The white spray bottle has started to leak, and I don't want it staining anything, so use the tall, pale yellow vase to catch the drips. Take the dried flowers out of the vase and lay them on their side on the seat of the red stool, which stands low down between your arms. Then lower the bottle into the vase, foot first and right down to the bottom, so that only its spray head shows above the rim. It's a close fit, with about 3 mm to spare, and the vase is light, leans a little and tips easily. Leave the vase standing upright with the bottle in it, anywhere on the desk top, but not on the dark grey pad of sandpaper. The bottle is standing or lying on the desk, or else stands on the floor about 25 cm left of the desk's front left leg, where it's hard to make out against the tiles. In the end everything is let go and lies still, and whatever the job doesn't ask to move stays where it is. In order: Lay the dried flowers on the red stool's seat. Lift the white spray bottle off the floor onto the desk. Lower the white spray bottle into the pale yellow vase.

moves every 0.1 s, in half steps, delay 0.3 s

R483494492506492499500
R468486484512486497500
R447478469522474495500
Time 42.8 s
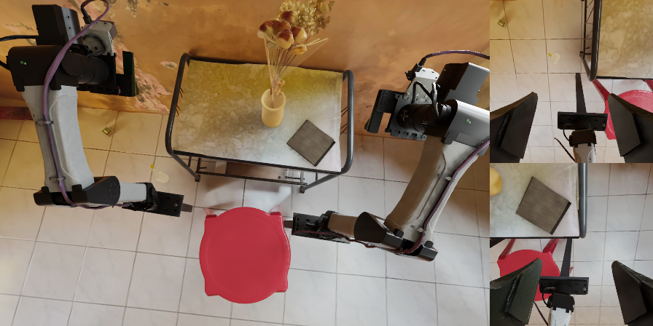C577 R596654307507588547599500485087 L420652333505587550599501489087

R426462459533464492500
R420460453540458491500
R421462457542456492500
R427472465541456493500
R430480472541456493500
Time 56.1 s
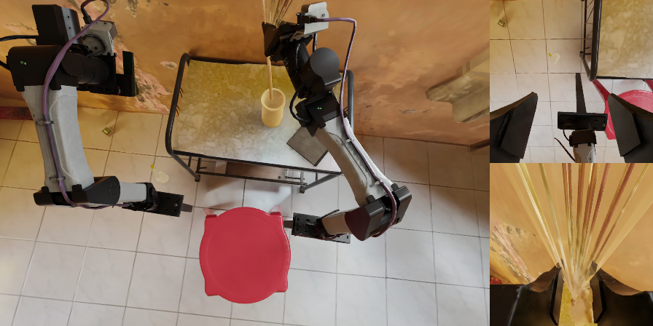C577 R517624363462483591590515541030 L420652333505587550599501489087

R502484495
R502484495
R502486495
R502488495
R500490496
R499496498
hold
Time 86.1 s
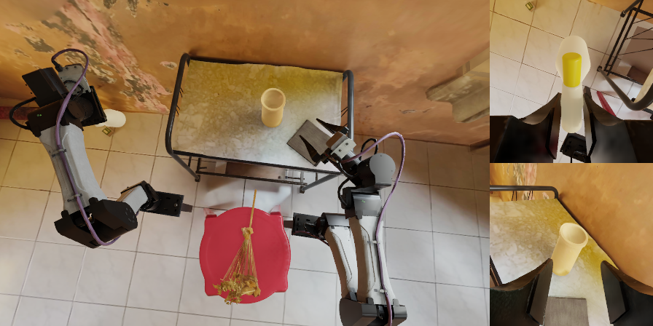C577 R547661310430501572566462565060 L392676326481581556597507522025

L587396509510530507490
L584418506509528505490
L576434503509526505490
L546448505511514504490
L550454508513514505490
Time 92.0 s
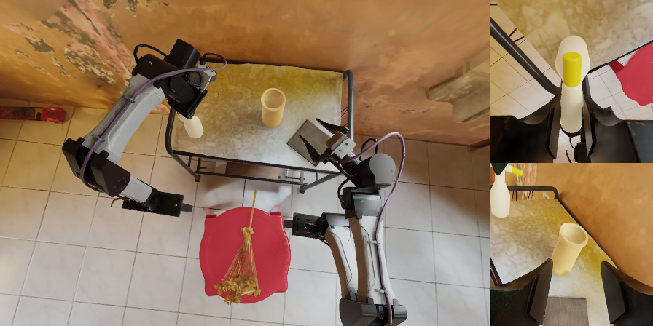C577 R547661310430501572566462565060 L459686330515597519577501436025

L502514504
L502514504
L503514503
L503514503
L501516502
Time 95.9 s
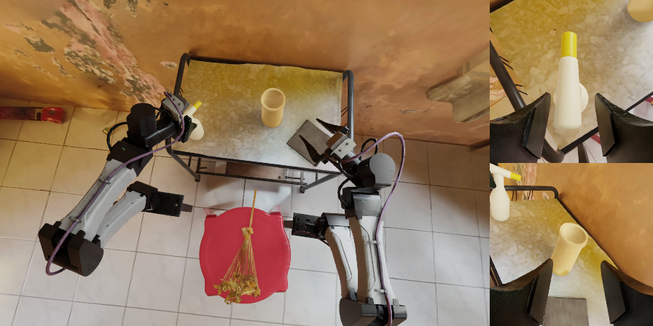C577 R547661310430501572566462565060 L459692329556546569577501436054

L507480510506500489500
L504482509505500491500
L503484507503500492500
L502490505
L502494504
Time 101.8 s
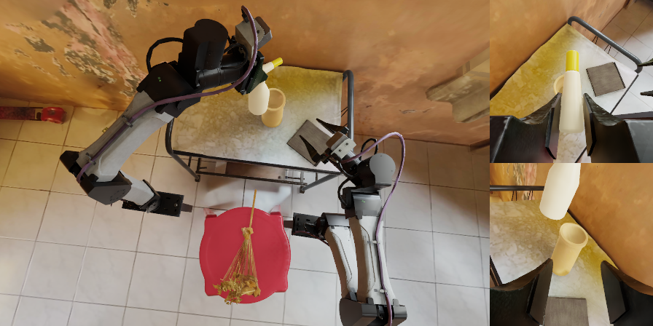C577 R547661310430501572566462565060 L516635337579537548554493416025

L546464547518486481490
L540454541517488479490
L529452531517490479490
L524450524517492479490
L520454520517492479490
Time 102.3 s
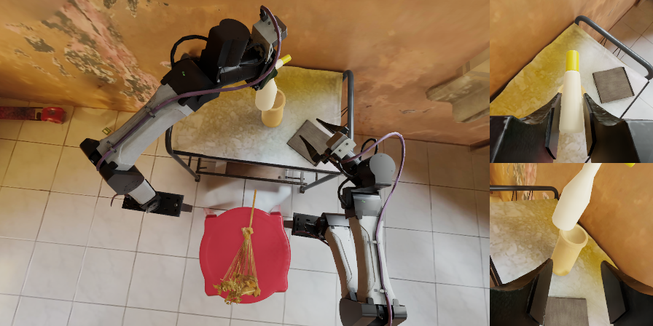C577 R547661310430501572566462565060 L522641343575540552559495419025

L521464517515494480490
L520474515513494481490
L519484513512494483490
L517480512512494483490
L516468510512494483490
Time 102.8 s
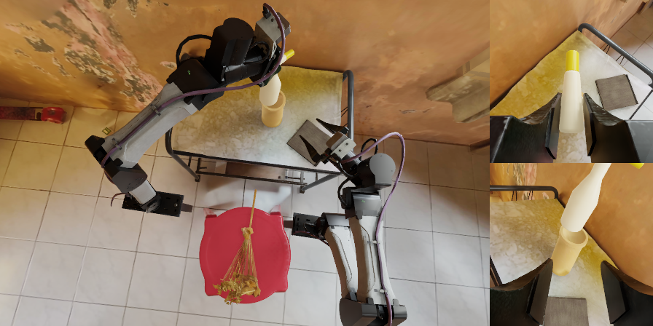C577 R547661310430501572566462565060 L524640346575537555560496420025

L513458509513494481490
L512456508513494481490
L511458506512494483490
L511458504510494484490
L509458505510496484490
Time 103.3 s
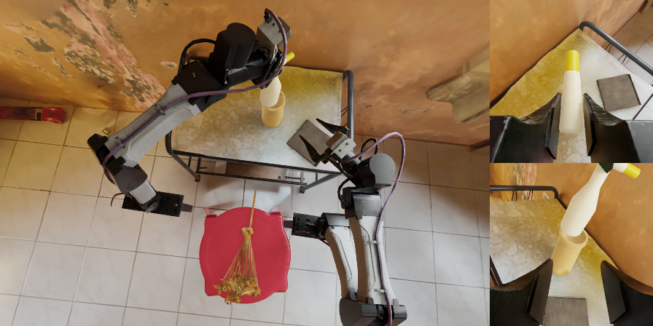C577 R547661310430501572566462565060 L525644347575537555560496420025

L509460505510496484490
L505464506509496487490
L502468504508498490490
L500468500507500490490
L499474498506500493490
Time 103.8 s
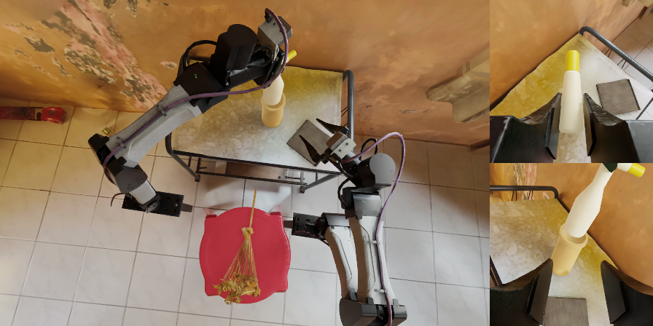C577 R547661310430501572566462565060 L526643347575534557562496421025

L497482497
L496486495
L497492497
hold
hold
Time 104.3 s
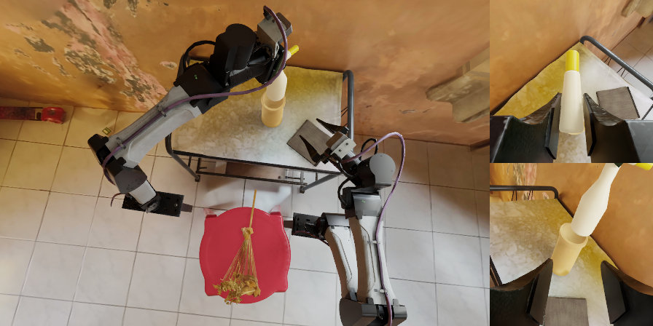C577 R547661310430501572566462565060 L527640348576529559562496422025

hold
hold
L500504500
L500504500
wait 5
L498508496
L498514495
L498516490
L498508490
L498496490
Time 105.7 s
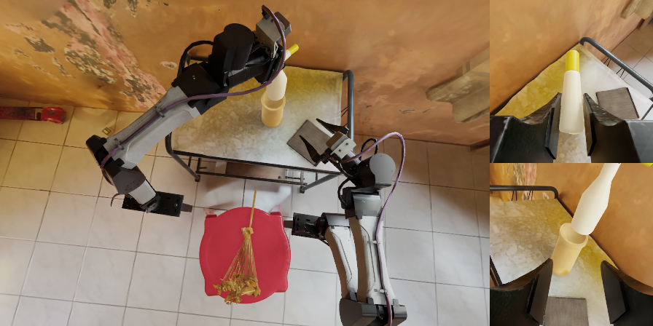C577 R547661310430501572566462565060 L527640347576529559562496422025

L499484494504500494490
L499480498504498494490
L501480502504498494490
L500482500505498496490
L500484500
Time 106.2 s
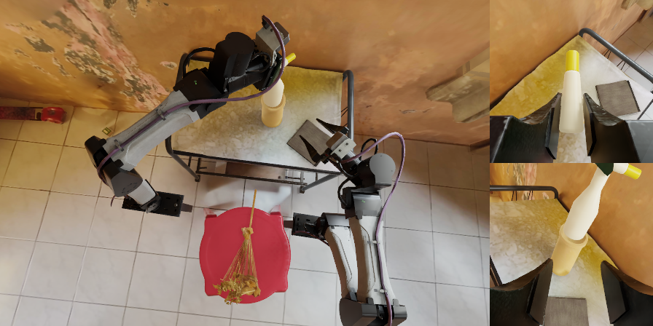C577 R547661310430501572566462565060 L526644346575531558562496421025

L500484500
L500486500
L498490501
L498494501
hold
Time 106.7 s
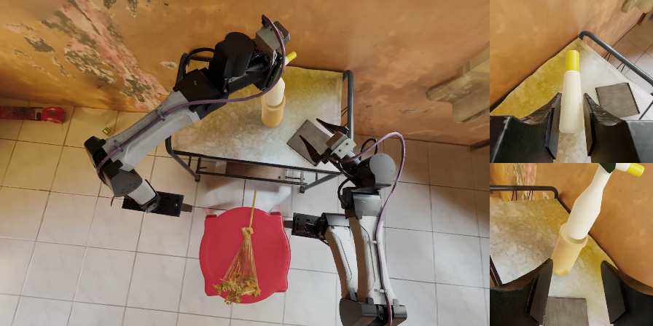C577 R547661310430501572566462565060 L526643346576530558562496422026

hold
hold
hold
hold
hold
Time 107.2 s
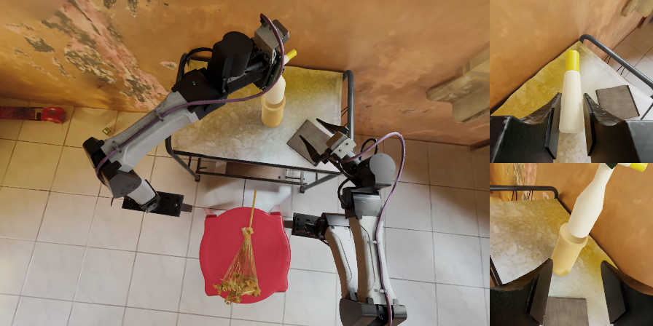C577 R547661310430501572566462565060 L526641346576528559562496422026

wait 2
L503508501
L503512501
L503516501
L504518500
L503510501
L504504498
L502502499
hold
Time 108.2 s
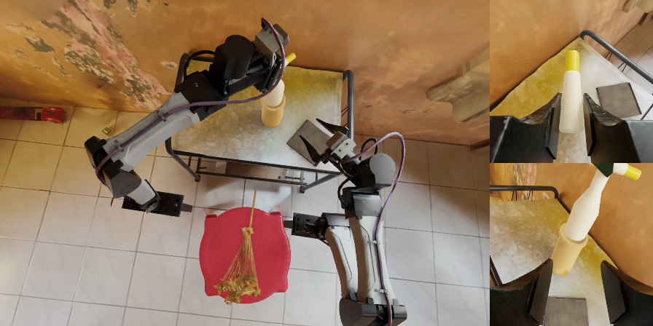C577 R547661310430501572566462565060 L526645346575530559562496422026

L502504499
L504504500
hold
L503504501
L503504501
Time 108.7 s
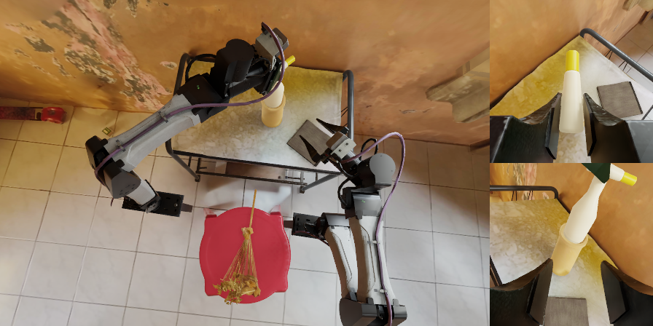C577 R547661310430501572566462565060 L527648346575530559562496422026

L503504501
L503504501
L503504501
L503506501
L503508501
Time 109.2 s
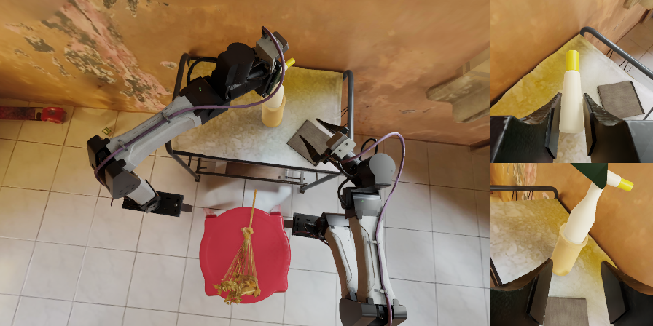C577 R547661310430501572566462565060 L527650346575530559562496422026

L504508500
L504506500
L504506500
L504506500
L503506501
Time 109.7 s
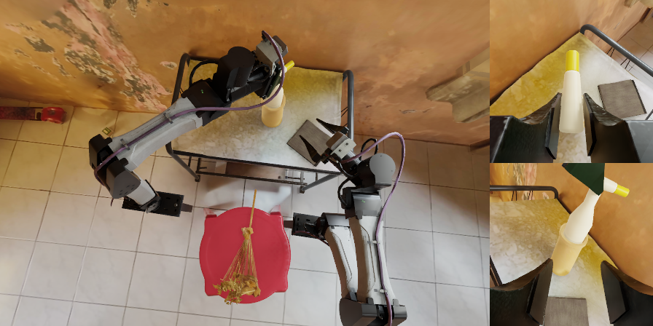C577 R547661310430501572566462565060 L527654346575530559562496422026

L503506501
L503508501
L503506501501500497490
L504506500
L505506502
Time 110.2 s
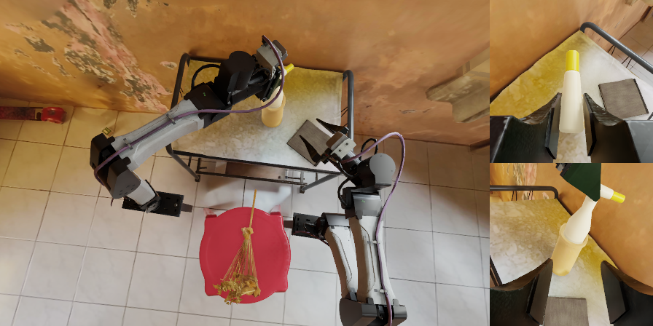C577 R547661310430501572566462565060 L528657346575530559562496422026

L505508502
L505510502
L505514502500500500490
L505512502
L505516502
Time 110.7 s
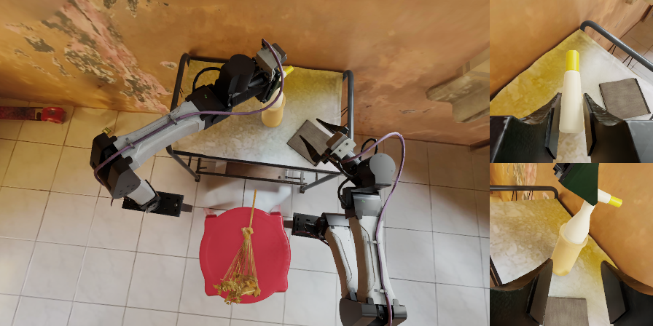C577 R547661310430501572566462565060 L528659346575530559562496422026

L506520504
L506522504
L506522504
L508524503
L508524503
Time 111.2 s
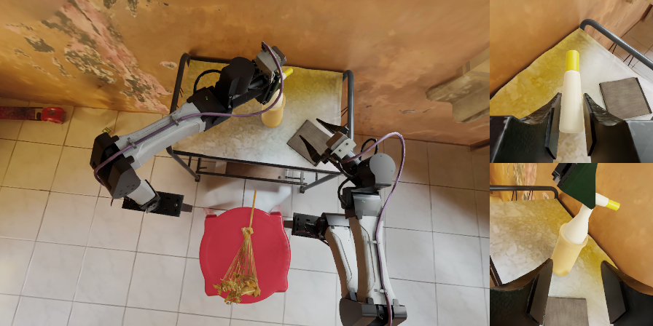C577 R547661310430501572566462565060 L528661346576530559562496422026

L509526505
L509526505
L510528507
L510532507
L510534507
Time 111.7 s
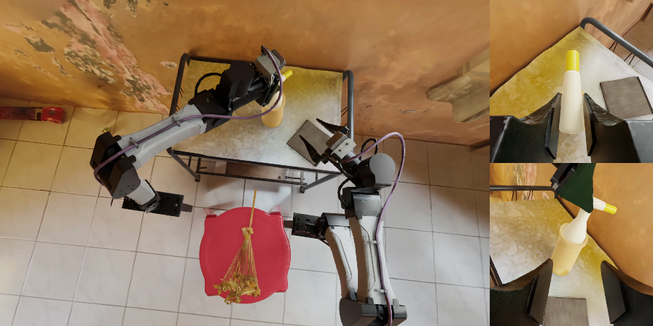C577 R547661310430501572566462565060 L528664346576529559562496422026

L510536507
L511538506497500503490
L511540506
L511542506496500506490
L512546508496500506490
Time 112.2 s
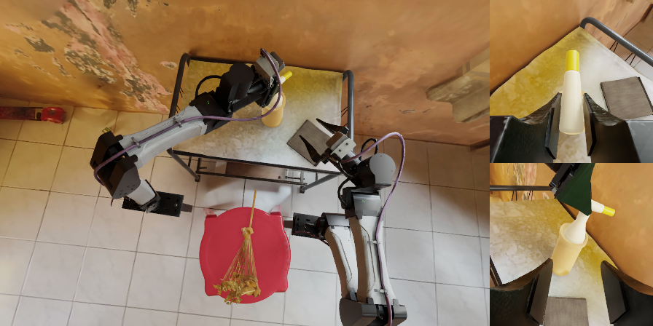C577 R547661310430501572566462565060 L528665346576528559562496422026

L512550508496500506490
L512554508496500506490
L515558509496500506490
L515558509496500506490
L515558509496500506490
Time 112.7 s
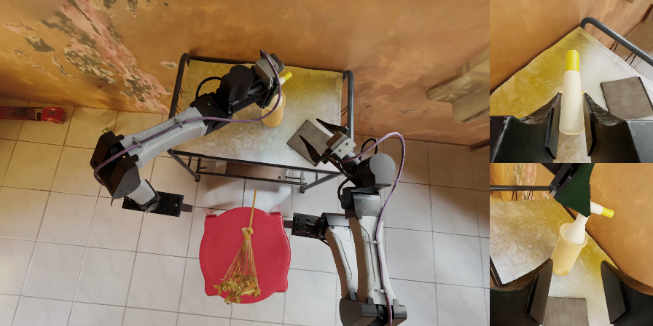C577 R547661310430501572566462565060 L528667346576528559562497422026

L513560509494500507490
L513560509494500507490
L513560509494500507490
L513560509494500507490
L513562509494500507490
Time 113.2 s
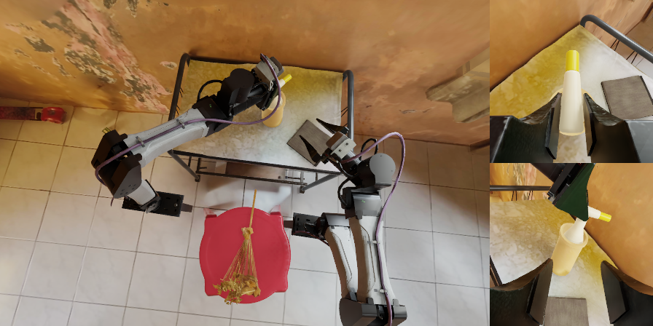C577 R547661310430501572566462565060 L529669346576527559562497422026

L513560509494500507490
L514562507496500506490
L514562507496500506490
L512560508496500506490
L513560509495500509490
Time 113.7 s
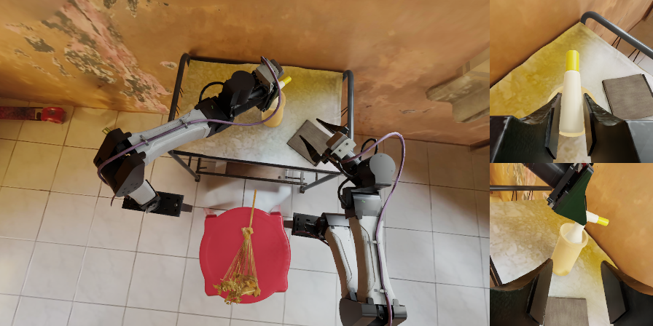C577 R547661310430501572566462565060 L529673346576528559562497422026

L513560509495500509490
L512560508495500509490
L512560508496500506490
L512562508496500506490
L512562508496500506490
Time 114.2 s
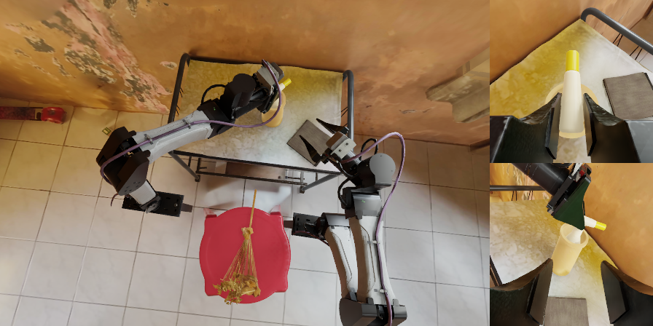C577 R547661310430501572566462565060 L530676346576528559562497422026

L510556507495500509490
L510550507496500506490
L509544505496500506490
L509544505496500506490
L509544505497500508490
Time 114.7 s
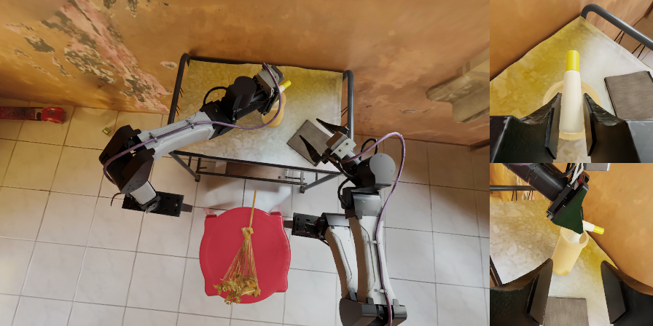C577 R547661310430501572566462565060 L530679346576528559562497422026

L509544505495500509490
L506540504496500506490
L503526503
L501506502
hold
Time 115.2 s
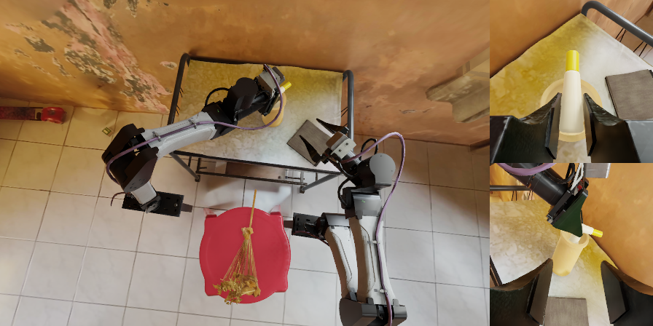C577 R547661310430501572566462565060 L531683347575530559562497422026

hold
L498502501499500503520
L498502501499500503520
L498502501499500503518
L497508499
L495512498496500506500
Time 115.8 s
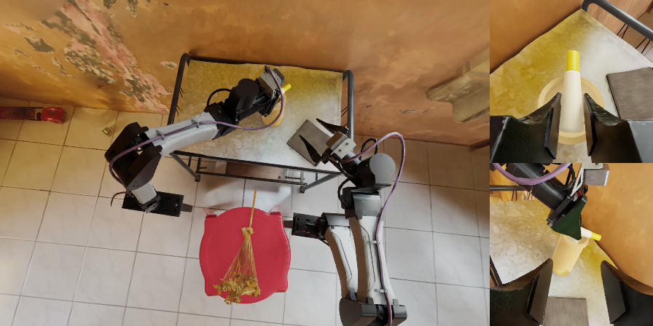C577 R547661310430501572566462565060 L532684347575530559562497422035

L495510498496500506500
L497510497
L497510497
L497510499
L484492490
L474474481
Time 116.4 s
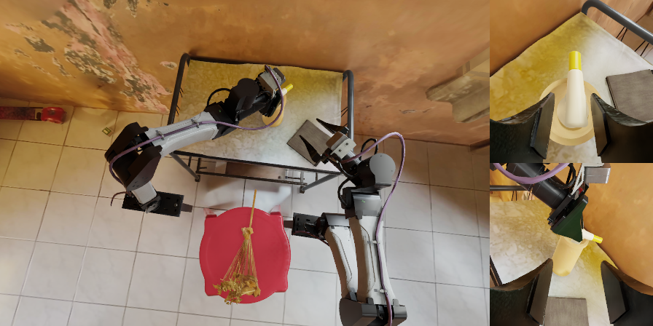C577 R547661310430501572566462565060 L532683347575530559562497422044

L457444467
L441410456
L430396448
L426408443
L434446451
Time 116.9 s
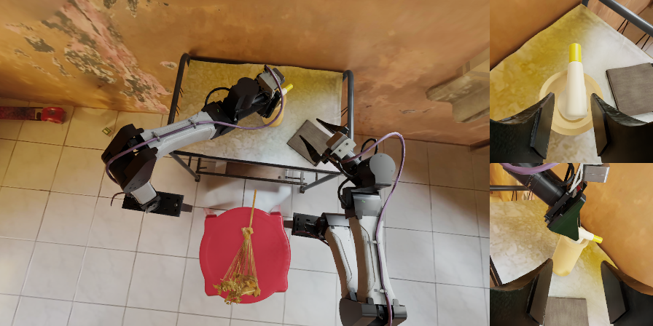C577 R547661310430501572566462565060 L529681345574533558562497422044

L444476457494500507500
L463506471493500510500
L474518481494500507500
L483520488496500506500
L486514489
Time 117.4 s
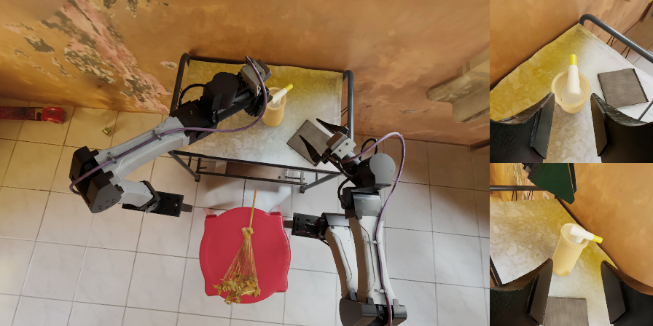C577 R547661310430501572566462565060 L519661337576528559562497422044

L487510491
L487508491
L490504492
L493496494
L497494499
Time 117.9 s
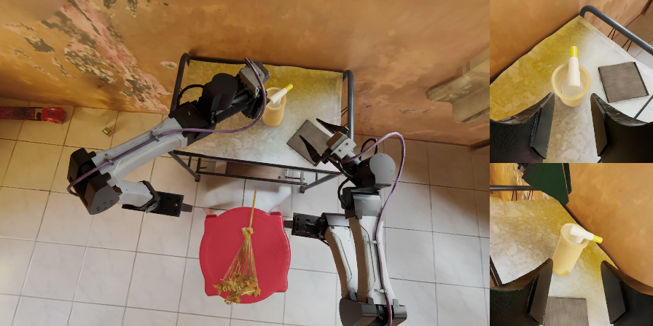C577 R547661310430501572566462565060 L518663336575532558562497422044

hold
hold
hold
hold
hold
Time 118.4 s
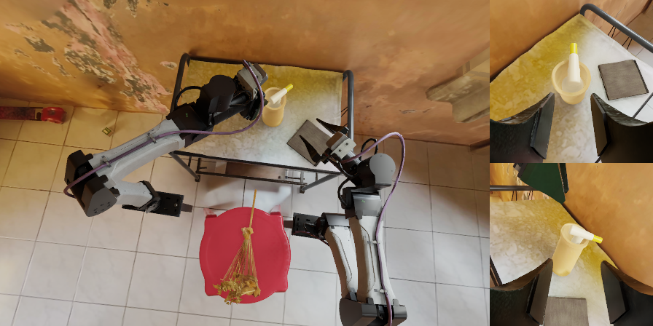C577 R547661310430501572566462565060 L517663335575531559562497422044

hold
hold
hold
hold
hold
